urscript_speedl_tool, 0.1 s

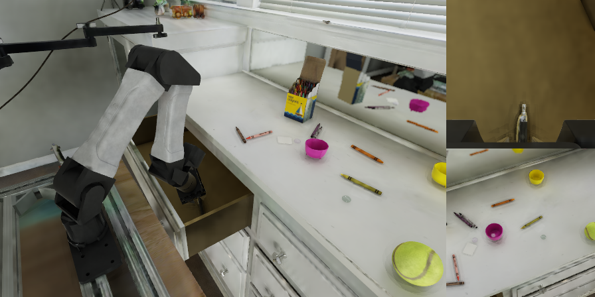R -83 611 597, 10 78 62, 92 -30 23, 29. Camera 400, 0 56 83, 100 0 0

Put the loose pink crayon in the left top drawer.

speedl(in_tool([0.136, 0.068, -0.200, -0.01, 0.03, 0.01]), a=5)
rq_move(155)
